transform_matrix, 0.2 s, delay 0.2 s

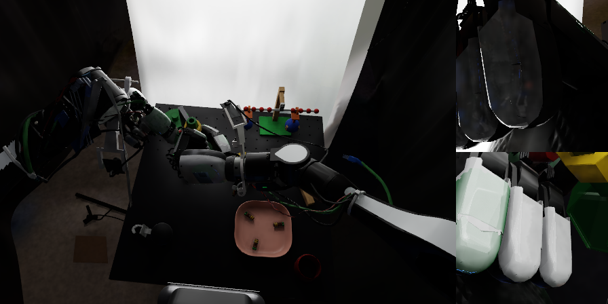R 512 82 167, 69 35 -63, 43 -90 -2, 26, tips 38 97 70, 40 46 75, 24 75 5, 40 72 -8, 55 71 -20. L 489 120 191, 13 -82 -56, 62 51 -60, 13, tips 19 -91 78, 18 -51 80, 14 -73 18, 31 -74 7, 48 -74 -3. Camera 138 -16 740, 51 3 -86, 7 -100 1
right matrix: 0.575 0.435 0.693 0.512 0.263 -0.900 0.347 0.082 0.775 -0.017 -0.632 0.167; gripper: 0.026; thumb: 0.038 0.097 0.070; index: 0.040 0.046 0.075; middle: 0.024 0.075 0.005; ring: 0.040 0.072 -0.008; little: 0.055 0.071 -0.020
left matrix: -0.775 0.619 0.131 0.489 0.267 0.508 -0.819 0.120 -0.573 -0.600 -0.559 0.191; gripper: 0.013; thumb: 0.019 -0.091 0.078; index: 0.018 -0.051 0.080; middle: 0.014 -0.073 0.018; ring: 0.031 -0.074 0.007; little: 0.048 -0.074 -0.003

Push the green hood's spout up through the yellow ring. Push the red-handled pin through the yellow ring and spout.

right matrix: 0.572 0.452 0.685 0.510 0.269 -0.892 0.364 0.085 0.775 -0.024 -0.631 0.167; gripper: 0.000
left matrix: -0.772 0.622 0.130 0.491 0.271 0.508 -0.818 0.118 -0.575 -0.597 -0.560 0.191; gripper: 0.000
